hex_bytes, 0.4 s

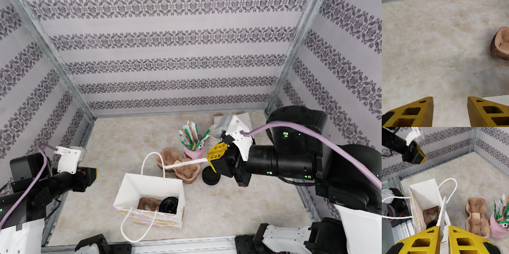R 41 356 203, -81 47 34, 42 7 91, 5. L -359 554 266, 9 71 69, 99 0 -12, 30. Camera 849, -1 77 63, 100 2 0

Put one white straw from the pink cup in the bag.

8825F49088DD7CF701FD3800800800800800800ABA
